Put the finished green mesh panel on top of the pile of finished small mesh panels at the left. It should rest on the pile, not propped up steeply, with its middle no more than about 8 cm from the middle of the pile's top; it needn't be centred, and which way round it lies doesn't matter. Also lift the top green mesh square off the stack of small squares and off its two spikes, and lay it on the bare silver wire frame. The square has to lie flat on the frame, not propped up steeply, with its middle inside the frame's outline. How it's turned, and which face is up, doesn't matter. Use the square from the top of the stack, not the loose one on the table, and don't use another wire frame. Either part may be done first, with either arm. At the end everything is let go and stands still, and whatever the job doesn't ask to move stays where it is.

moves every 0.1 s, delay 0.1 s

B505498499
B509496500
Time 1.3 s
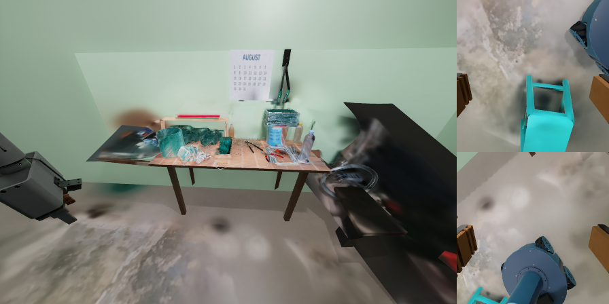C531 R622548287500592540578525443068 L391580307499600509572507431069 E500530

R500502499 B514494500
B517492500
B518492500
B518491500
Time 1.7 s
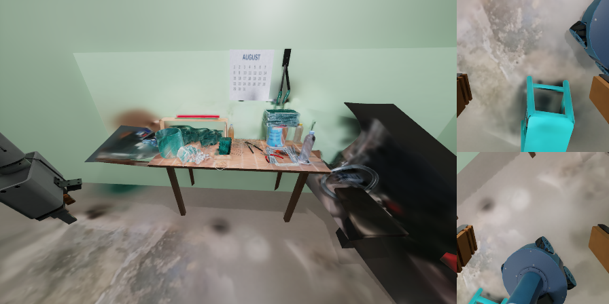C531 R622548287500592540578525443068 L391580307499600509572507431069 E500530

B518492500
B518491500
B518492500
B518492500
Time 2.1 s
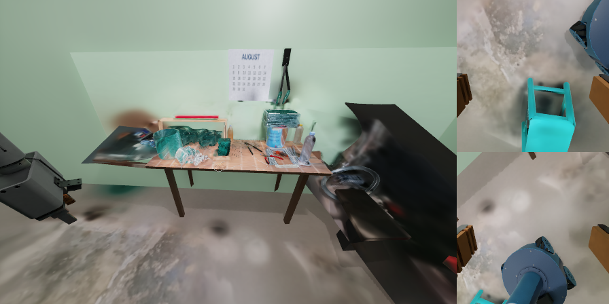C531 R622548287500592540578525443068 L391580307499600509572507431069 E500530

B518492500
B517492500
B517491500
B517491500
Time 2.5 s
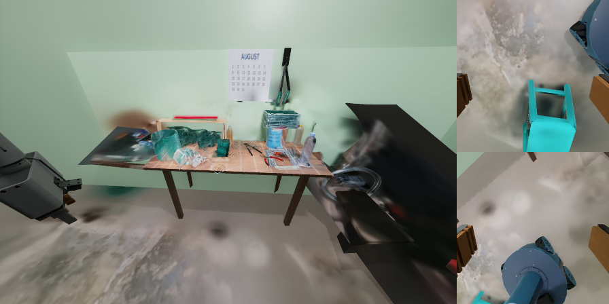C531 R622548287500592540578525443068 L391580307499600509572507431069 E500530

B518491500
B518492500
B518492500
B518492500
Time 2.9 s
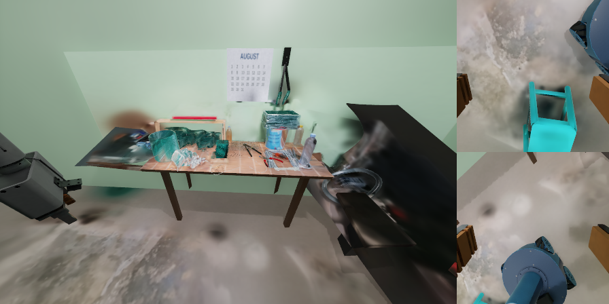C531 R622548287500592540578525443068 L391580307499600509572507431069 E500530

B518492500
B518491500
B518491500
B518491500
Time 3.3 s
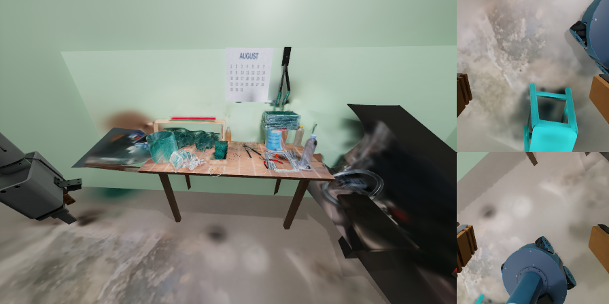C531 R622548287500592540578525443068 L391580307499600509572507431069 E500530

B518492500
B518492500
B518492500
B518492500
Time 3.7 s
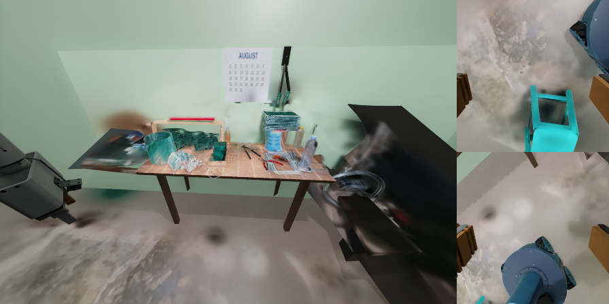C531 R622548287500592540578525443068 L391580307499600509572507431069 E500530

B518491500
B518491500
B517491500
B517492500
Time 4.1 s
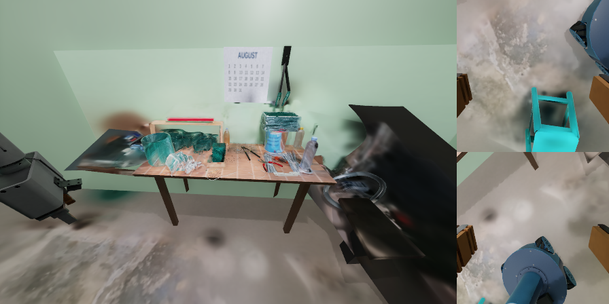C531 R622548287500592540578525443068 L391580307499600509572507431069 E500530

B517492500
B518492500
B518492500
B518492500
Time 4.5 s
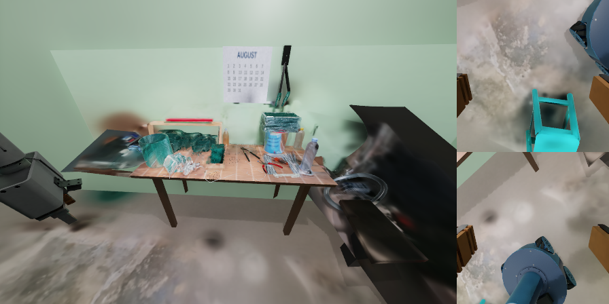C531 R622548287500592540578525443068 L391580307499600509572507431069 E500530

B518492500
B518491500
B518491500
B518491500
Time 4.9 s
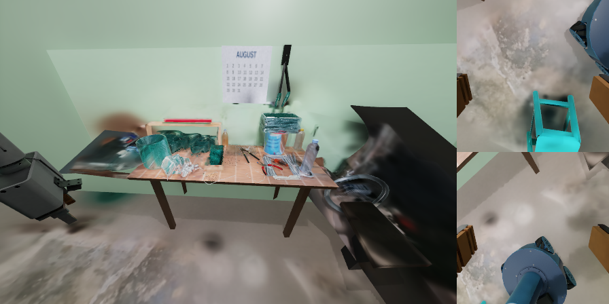C531 R622548287500592540578525443068 L391580307499600509572507431069 E500530

B518492500
B518492500
B518492500
B518492500
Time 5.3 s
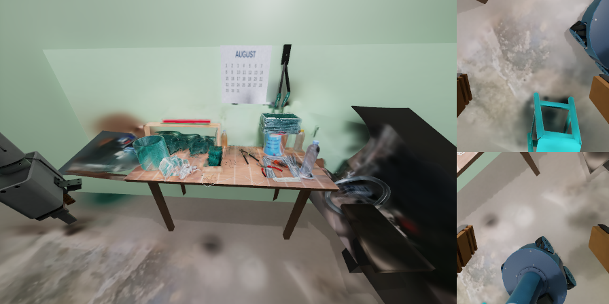C531 R622548287500592540578525443068 L391580307499600509572507431069 E500530

B518491500
B518491500
B518491500
B518492500
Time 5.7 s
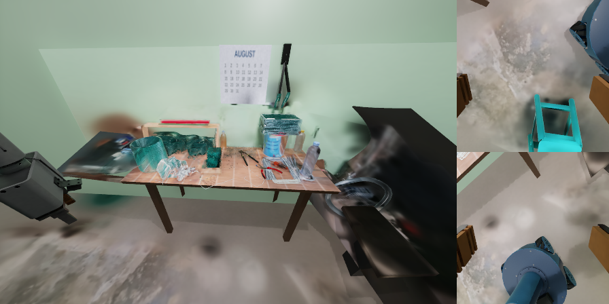C531 R622548287500592540578525443068 L391580307499600509572507431069 E500530

B517492500
B517492500
B517492500
B518492500
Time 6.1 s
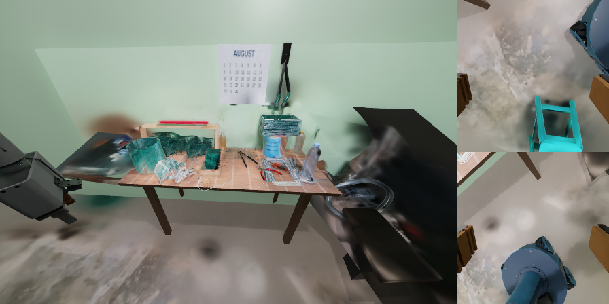C531 R622548287500592540578525443068 L391580307499600509572507431069 E500530

B518491500
B518491500
B518491500
B518492500
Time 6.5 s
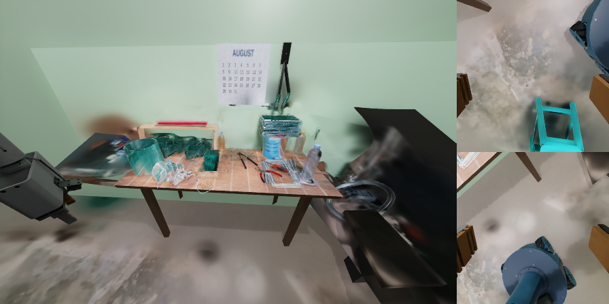C531 R622548287500592540578525443068 L391580307499600509572507431069 E500530

B518492500
B518492500
B518492500
B518491500
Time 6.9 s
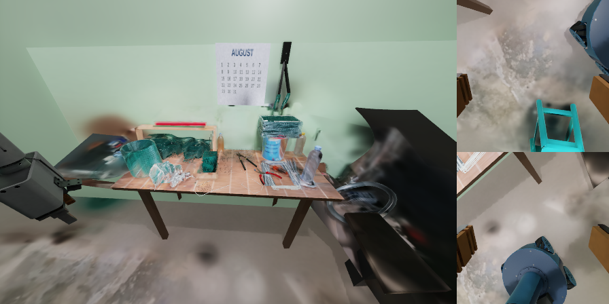C531 R622548287500592540578525443068 L391580307499600509572507431069 E500530

B518491500
B518491500
B518492500
B518492500
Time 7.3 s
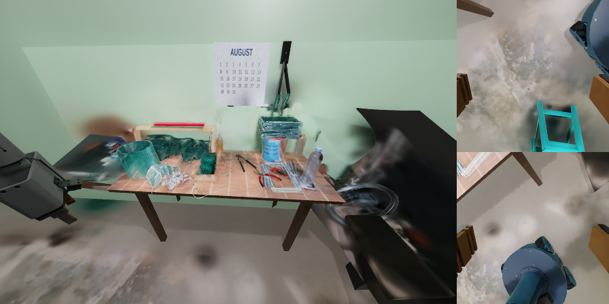C531 R622548287500592540578525443068 L391580307499600509572507431069 E500530

B517492500
B517492500
B517492500
B518492500
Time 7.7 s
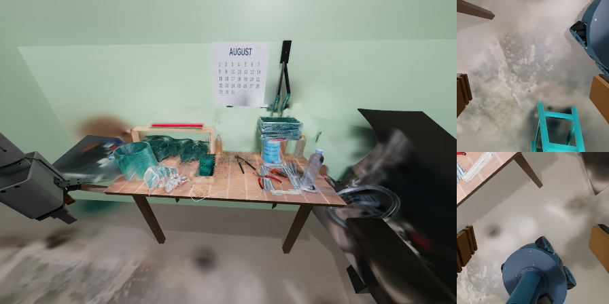C531 R622548287500592540578525443068 L391580307499600509572507431069 E500530

B518491500
B518491500
B518491500
B518492500
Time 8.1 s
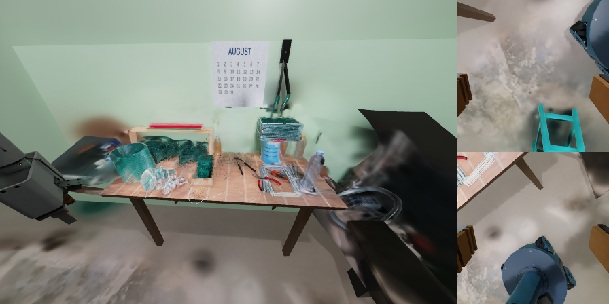C531 R622548287500592540578525443068 L391580307499600509572507431069 E500530

B518492500
B518492500
B518492500
B518491500
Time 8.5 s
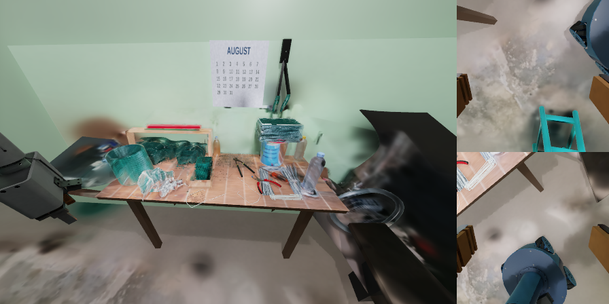C531 R622548287500592540578525443068 L391580307499600509572507431069 E500530

B518491500
B518491500
B518492500
B518492500
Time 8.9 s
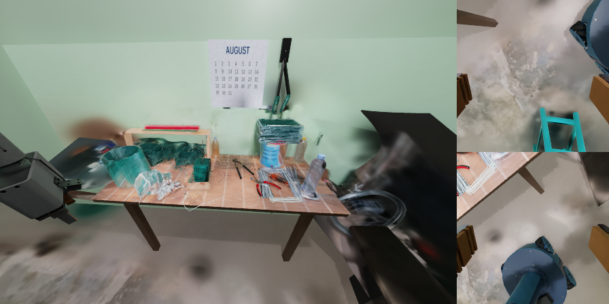C531 R622548287500592540578525443068 L391580307499600509572507431069 E500530

B518492500
B517492500
B517492500
B517492500
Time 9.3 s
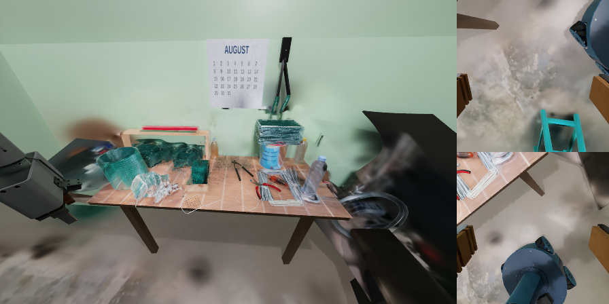C531 R622548287500592540578525443068 L391580307499600509572507431069 E500530

B518491500
B518491500
B518491500
B518492500
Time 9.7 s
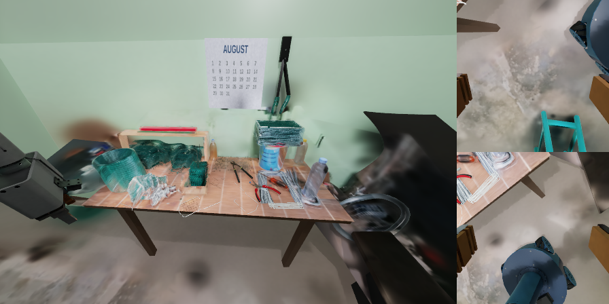C531 R622548287500592540578525443068 L391580307499600509572507431069 E500530

B518492500
B518492500
B518492500
B518491500
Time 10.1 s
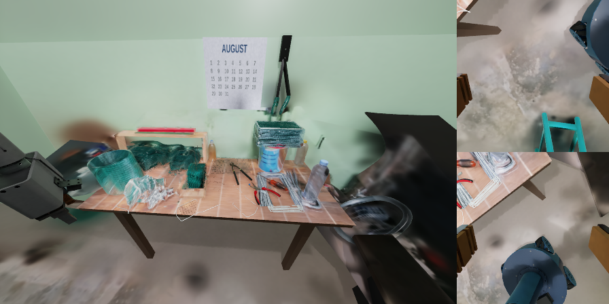C531 R622548287500592540578525443068 L391580307499600509572507431069 E500530

B518491500
B518491500
B518492500
B518492500
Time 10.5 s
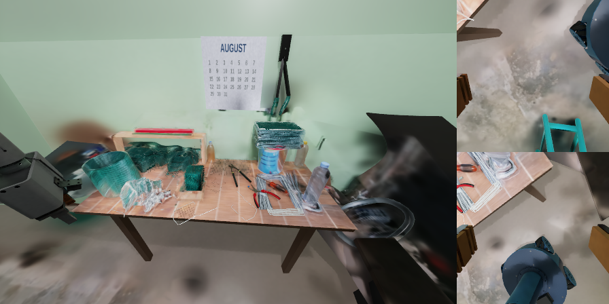C531 R622548287500592540578525443068 L391580307499600509572507431069 E500530

B517492500
B517492500
B517491500
B518492500
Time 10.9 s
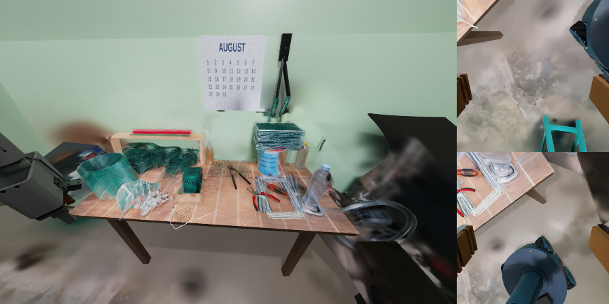C531 R622548287500592540578525443068 L391580307499600509572507431069 E500530

B513493500
B509496500
B505497500
hold
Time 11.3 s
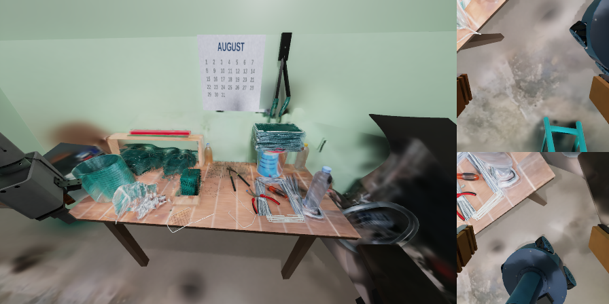C531 R622548287500592540578525443068 L391580307499600509572507431069 E500530

hold
hold
L505503502500501500464
L509506504500501500464
L519513509499502500486
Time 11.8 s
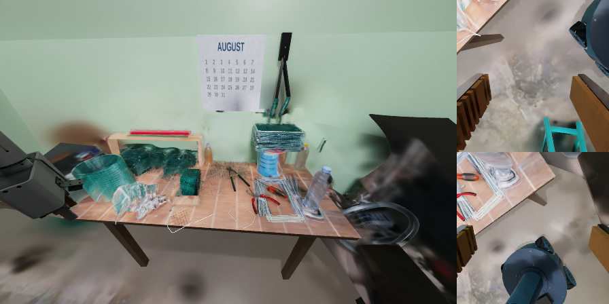C530 R622548287500592540578525443068 L392581307499600509572507431041 E500530

L528519514498504500500
L539526518498506500500
L547530522498507500500
L551533523498507500500
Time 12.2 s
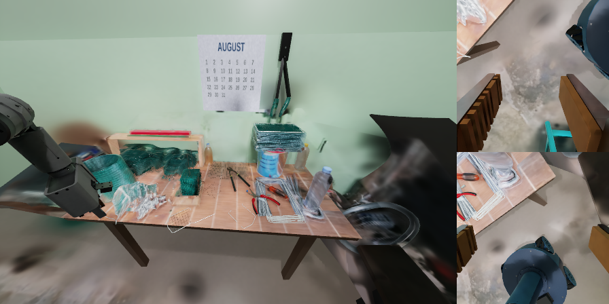C530 R622548287500592540578525443068 L406590314500600507567505426033 E500530

L552534523498507500500
L553534524498507500500
L553534524497507501500
L553535523497508501500
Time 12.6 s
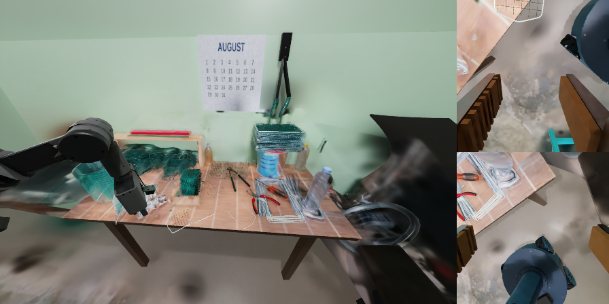C530 R622548287500592540578525443068 L428604324500600504560503420033 E500530

L553535523498508500500
L551536522498507500500
L549537521498506500500
L541539517498505500500
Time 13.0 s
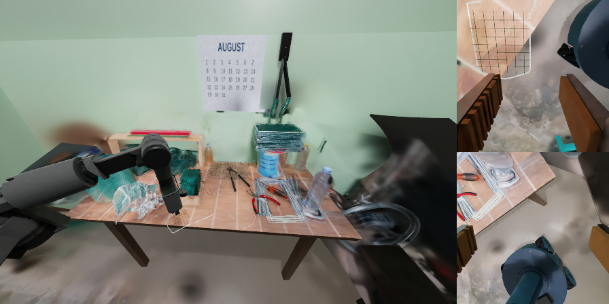C530 R622548287500592540578525443068 L451620336500600501551500414033 E500530

L533541514499504500500
L521536510
L514531505
L508521504
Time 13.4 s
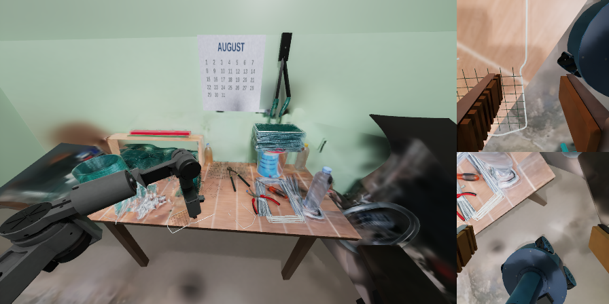C530 R622548287500592540578525443068 L461634340500600500548500412033 E500530

L505513502
L502506500
L501502500
hold
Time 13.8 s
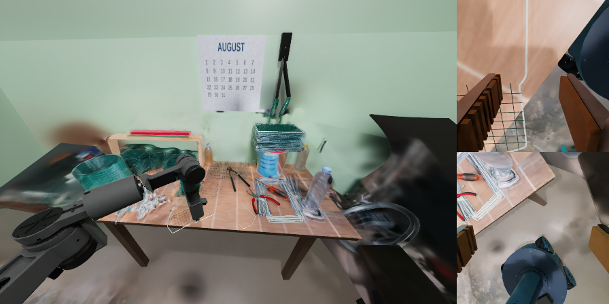C530 R622548287500592540578525443068 L462639341500600500548500412033 E500530

hold
hold
hold
L499505501500501500493
L499511503500503500493
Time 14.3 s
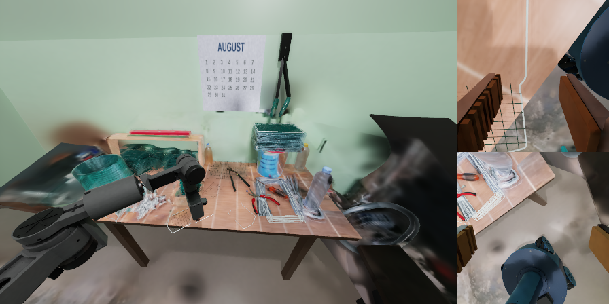C530 R622548287500592540578525443068 L462639341500600500548500412031 E500530

L499519504500503500500
L498525504500503500500
L499520502
L500512500
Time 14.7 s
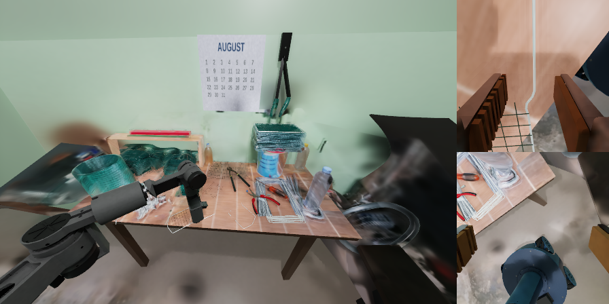C530 R622548287500592540578525443068 L461647343500600500544500410027 E500530

L500505500
hold
hold
hold
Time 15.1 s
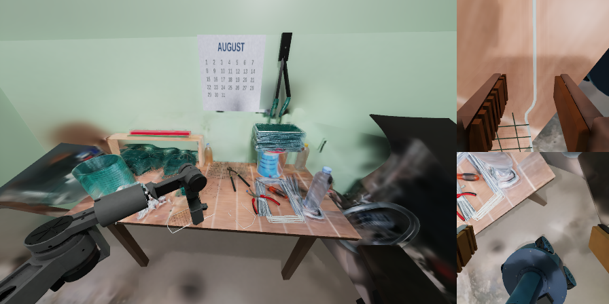C530 R622548287500592540578525443068 L461649343500600500543500410027 E500530

L500502500
L500502500
L500502500
L500502500
L500502500
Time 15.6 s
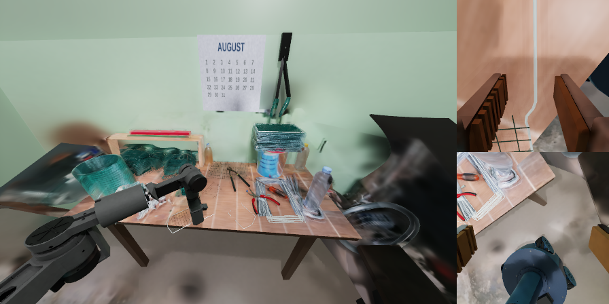C530 R622548287500592540578525443068 L461650343500600500543500410027 E500530

L500502500
L500502500
L500502500
L500502500
